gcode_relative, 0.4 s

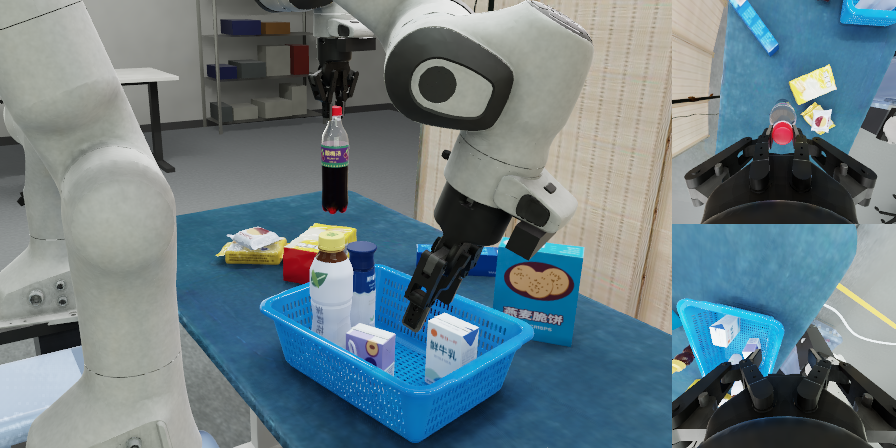R 289 -440 226, -14 30 -94, -90 -45 -1, 72. L 583 282 320, -1 -1 -100, -97 -25 1, 29. Camera -140 -962 552, 48 82 -33, 86 -50 1

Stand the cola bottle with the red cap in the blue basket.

T1 G91 G1 X-13.4 Y-51.2 Z26.1 A0.0 B0.0 C0.0 S72.1
T2 G91 G1 X-16.8 Y-53.5 Z15.9 A0.0 B0.0 C0.0 S0.1
